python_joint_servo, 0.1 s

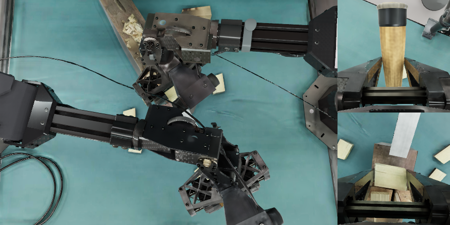R joints -10 28 -18 13 94 -136, 26 -26 145, -26 -20 -94, -59 81 -1, 47. L joints -13 42 -51 -20 76 55, -200 -122 205, -41 -30 -86, -41 90 -11, 32. Camera -148 1 797, 19 -1 -98, -2 -100 1
right.servo_j([-0.180, 0.490, -0.312, 0.228, 1.641, -2.375])
right.gripper.move(0.047)
left.servo_j([-0.223, 0.733, -0.889, -0.355, 1.333, 0.967])
left.gripper.move(0.032)

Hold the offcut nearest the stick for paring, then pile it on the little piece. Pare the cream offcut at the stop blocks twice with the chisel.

right.servo_j([-0.177, 0.486, -0.305, 0.227, 1.637, -2.375])
right.gripper.move(0.002)
left.gripper.move(0.000)
